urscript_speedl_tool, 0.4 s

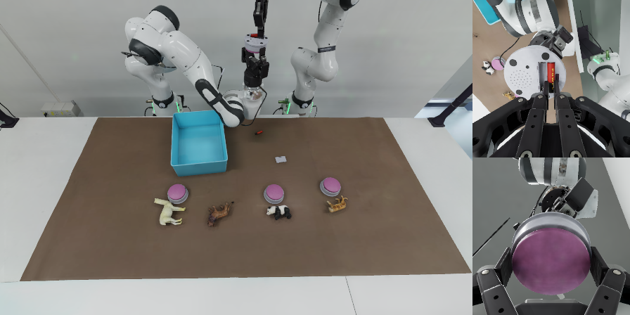R 78 409 793, -1 -100 0, -54 1 84, 79. L 94 379 812, 10 99 -5, 25 2 97, 9. Camera 891, 2 81 58, 100 -2 0

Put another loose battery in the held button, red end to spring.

speedl(in_tool([0.002, -0.001, 0.000, 0.00, 0.00, 0.00]), a=5) # right
rq_move(140) # right
speedl(in_tool([-0.001, 0.000, 0.000, 0.01, 0.02, 0.00]), a=5) # left
rq_move(184) # left
